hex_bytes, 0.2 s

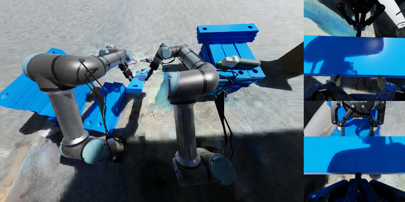R -86 709 546, -54 68 -50, 0 60 80, 0. L -220 712 545, 45 71 -53, 0 -60 -80, 88. Camera 940, -5 91 41, 100 5 0

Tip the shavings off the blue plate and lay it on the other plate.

82C7D38497C48077ECFF77A981C80681C7FC831000
